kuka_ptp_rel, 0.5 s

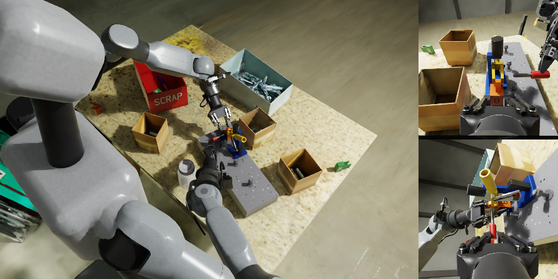R joints -25 30 -49 124 134 27 5, 454 12 127, 72 64 -27, -9 -30 -95, 14. L joints 148 68 -75 -54 -76 -22 61, 549 14 79, -20 -76 -62, -97 26 -2, 27. Camera -48 -480 1045, 43 44 -79, 71 -70 0

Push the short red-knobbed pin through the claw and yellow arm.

R: PTP_REL {A1 0.02, A2 0.61, A3 0.11, A4 -1.16, A5 0.08, A6 -0.13, A7 -0.16}
R: GRIP(0.0)
L: PTP_REL {A1 -0.16, A2 0.33, A3 -0.02, A4 -0.75, A5 0.04, A6 0.45, A7 -0.86}
L: GRIP(0.0)
